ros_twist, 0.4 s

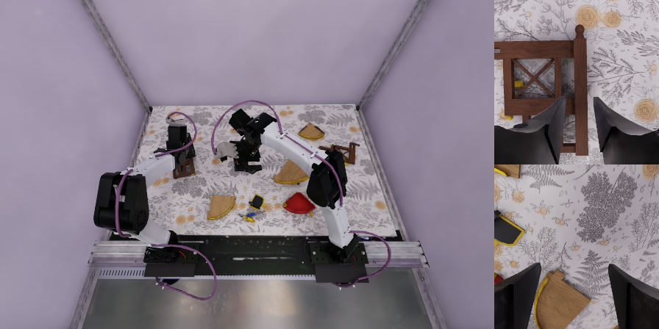R 317 22 129, -1 34 -94, 97 23 7, 76. L 406 294 86, 73 18 -66, 24 -97 0, 31. Camera -121 10 858, 51 2 -86, 1 -100 -2

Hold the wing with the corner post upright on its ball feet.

right_twist: {linear: {x: 0.076, y: -0.082, z: -0.020}, angular: {x: -0.11, y: -0.02, z: -0.17}}
right_gripper: {position: 0.076}
left_twist: {linear: {x: 0.016, y: 0.002, z: -0.048}, angular: {x: 0.02, y: 0.02, z: -0.01}}
left_gripper: {position: 0.032}
